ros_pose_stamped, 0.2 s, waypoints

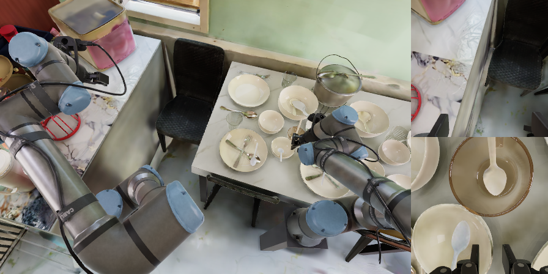R 334 -371 74, 6 23 -97, -26 -94 -24, 28. L 378 449 419, 49 1 -87, 2 -100 0, 87. Camera -177 30 1049, 49 2 -87, 5 -100 0
right_pose: {position: {x: 0.3339, y: -0.3713, z: 0.0738}, orientation: {x: -0.984, y: 0.133, z: -0.016, w: 0.118}}
right_gripper: {position: 0.0280}
left_pose: {position: {x: 0.3780, y: 0.4493, z: 0.4191}, orientation: {x: -0.967, y: -0.009, z: -0.254, w: 0.002}}
left_gripper: {position: 0.0872}

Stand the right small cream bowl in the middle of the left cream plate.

right_pose: {position: {x: 0.3352, y: -0.3668, z: 0.0507}, orientation: {x: -0.984, y: 0.135, z: -0.011, w: 0.113}}
right_gripper: {position: 0.0000}
